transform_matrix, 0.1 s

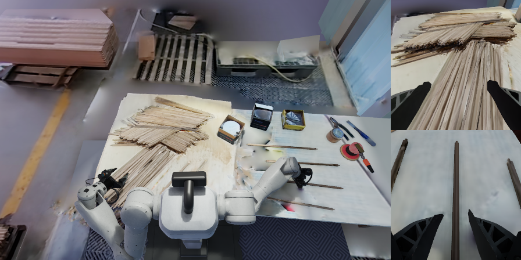R 240 -682 44, -8 -66 -74, -99 12 0, 41. L 257 400 157, 74 -32 -58, -39 -92 2, 82. Camera -192 -32 1361, 51 1 -86, 0 -100 -1
right matrix: -0.093 -0.992 -0.082 0.240 -0.737 0.124 -0.664 -0.682 0.670 -0.001 -0.743 0.044; gripper: 0.041
left matrix: 0.545 -0.386 0.744 0.257 -0.211 -0.922 -0.323 0.400 0.811 0.019 -0.584 0.157; gripper: 0.082

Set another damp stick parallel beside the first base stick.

right matrix: -0.091 -0.992 -0.084 0.240 -0.738 0.124 -0.664 -0.684 0.669 0.002 -0.743 0.026; gripper: 0.042
